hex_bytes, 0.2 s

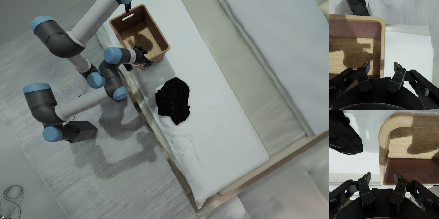R -105 895 403, 54 78 32, -51 0 86, 60. L -262 886 735, -18 98 -11, -51 0 86, 60. Camera 1587, -1 100 8, 100 1 0

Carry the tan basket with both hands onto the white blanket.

7FB7F86907FC8118054A68027FC68B8007FB7F74A6
